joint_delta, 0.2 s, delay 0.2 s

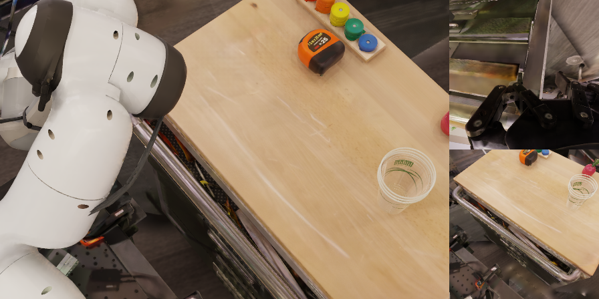R joints 13 47 46 -133 -102 107 141, 335 334 -106, 64 -27 -72, 17 96 -22, 60. Camera 73 -373 1231, 26 34 -90, 80 -61 0

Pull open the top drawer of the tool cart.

R468494469492462532485499
